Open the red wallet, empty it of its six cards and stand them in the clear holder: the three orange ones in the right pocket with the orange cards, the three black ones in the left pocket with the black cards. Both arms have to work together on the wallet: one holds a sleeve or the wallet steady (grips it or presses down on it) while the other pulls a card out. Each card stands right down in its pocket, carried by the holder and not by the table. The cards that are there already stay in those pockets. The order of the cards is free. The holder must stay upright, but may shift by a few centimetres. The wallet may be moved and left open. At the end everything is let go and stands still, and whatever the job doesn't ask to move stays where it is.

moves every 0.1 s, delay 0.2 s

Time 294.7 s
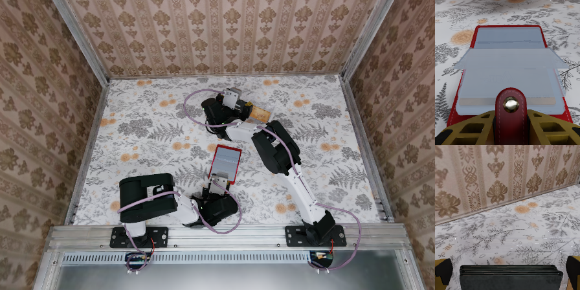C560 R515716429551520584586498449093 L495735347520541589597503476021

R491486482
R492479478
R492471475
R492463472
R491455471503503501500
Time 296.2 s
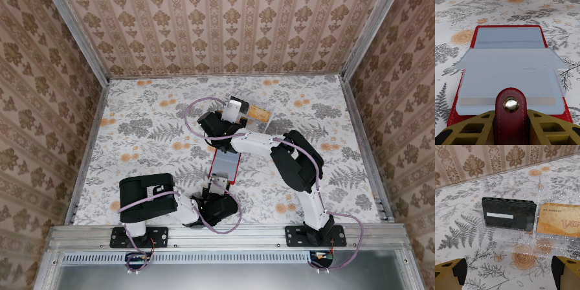C560 R507711403525546585595507469068 L495735347520541589597503476021

R501488475486483519500
R501488475486483519500
R499488475486482519500
R499488473485481519500
R499488471486481519500
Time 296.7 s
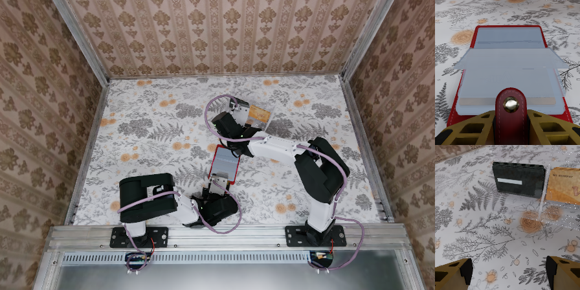C560 R508711393498563577596522484060 L495735347520541589597503476021

R498487470486481519500
R497490469486480519500
R497493468487480519500
R498496467488479518500
R497496467489479518500
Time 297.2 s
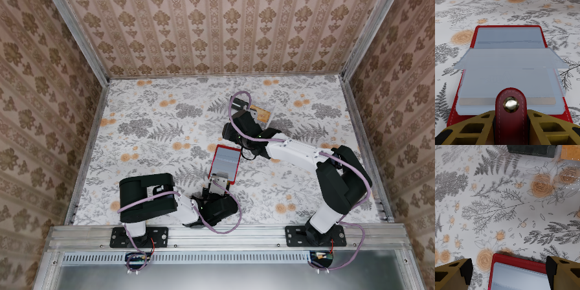C560 R509711384472574562592540494060 L495735347520541589597503476021

R495492468490479519500
R494489469491479521500
R493487470492479522500
R492486470493479522500
R491484471494479523500
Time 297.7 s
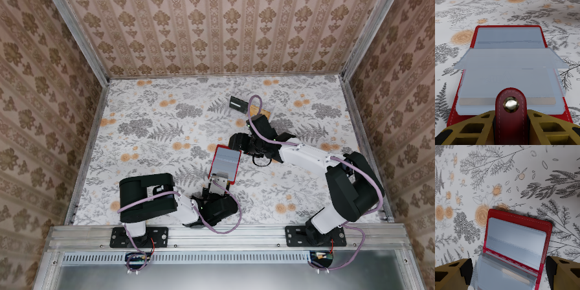C560 R512718372452578540584554498060 L495735347520541589597503476021

R492483470494478523500
R493483470495478524500
R493483470495479524500
R494485469494479524500
R494486469494479524500
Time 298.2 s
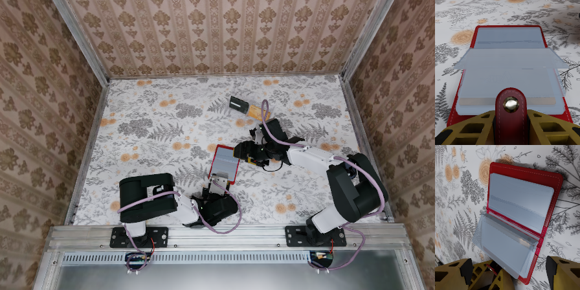C560 R513722362432572517573569500060 L495735347520541589597503476021

R493491472497483520500
R492497474499487515500
R492496480502491511500
R491494490504493510500
R488494495504494509500
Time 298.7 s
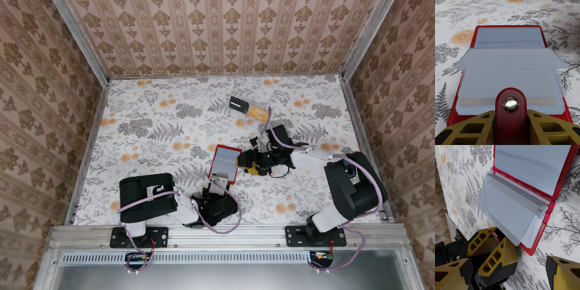C560 R513724352421561500561579501060 L495735347520541589597503476021

R489492496503495508500
R490494496502495507500
R491495496502496507500
R491496496501496507500
R491497495501496507500
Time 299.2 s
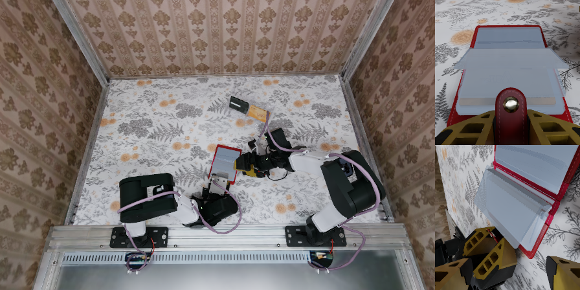C560 R511726351419559500559581504060 L495735347520541589597503476021

R491497496501496506500
R491496496501496506500
R493494496501497506500
R495492497502497506500
R496491496502497506500
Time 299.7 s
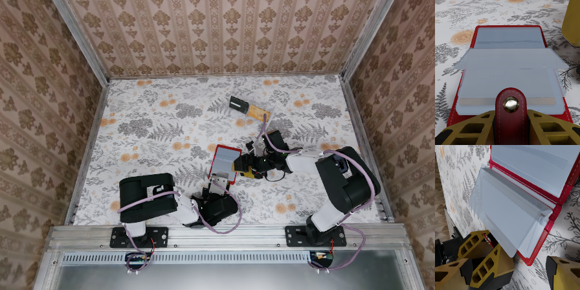C560 R509728351419558499558581504060 L495735347520541589597503476021

R496491497502497505500
R496491496501497505500
R496491496501497505500
R496491496501497505500
R496491496501497505500
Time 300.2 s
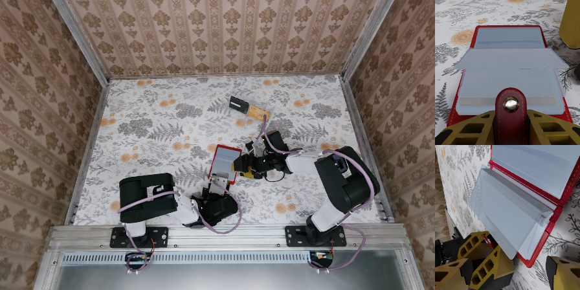C560 R509728351418558500558581505060 L495735347520541589597503476021

R496491496501497505500
R497491496501497505500
R497491496501496505500
R497491496501496505500
R497491496501497505500
R494492496501497505500
R492492497501497505500
R490492497501496505500
R489493498501497505500
R487492501502497505500
R485490504502498505500
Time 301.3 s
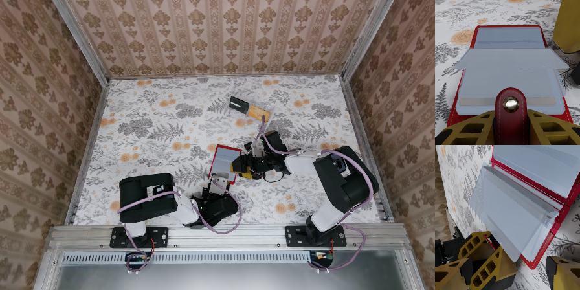C560 R508729351418558499557582504060 L495735347520541589597503476021

R483489507503498505500
R482486510504498505500
R484480512504498505515
R486475512504498504515
R489472512504499504508
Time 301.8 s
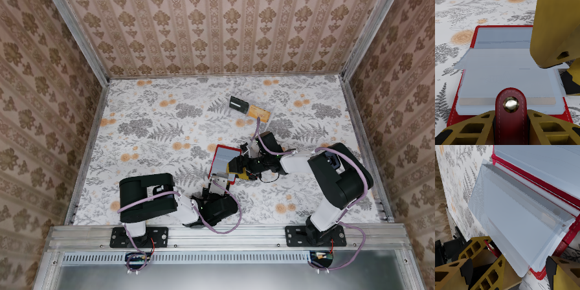C560 R504730351418557497557582503063 L495735347520541589597503476021

R490471512504499504500
R490463520504498505510
R490456528505498505510
R494460538507497506506
R497467542508496508500
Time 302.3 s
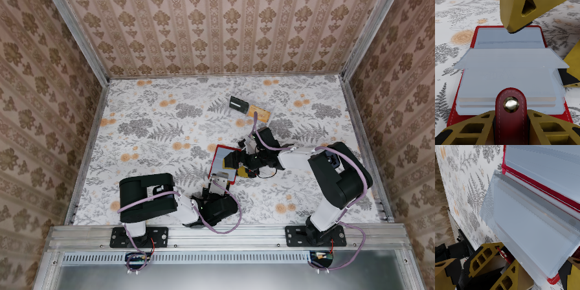C560 R502726353420559496559580500082 L495735347520541589597503476021

R498479544510495509500
R498488541511494510500 L502500499
R496492528510492510500 L503499499
R498495517508493509500 L503499499
R499495512507494509500 L503500499
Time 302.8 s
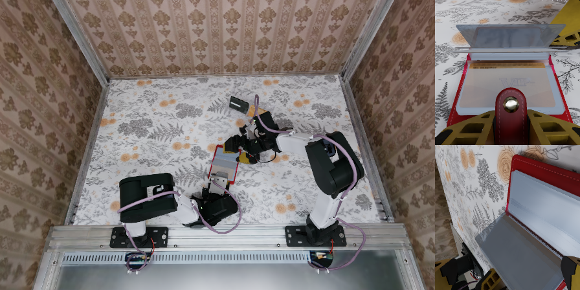C560 R504725367420561499561580498085 L495735347520541589597503477021

R499494513507494509500 L503499499
R497491510505497501495 L503500499
R496489506504499493495 L503500499
R496487501502502487493 L503499499
R495483497500503484495 L502500499
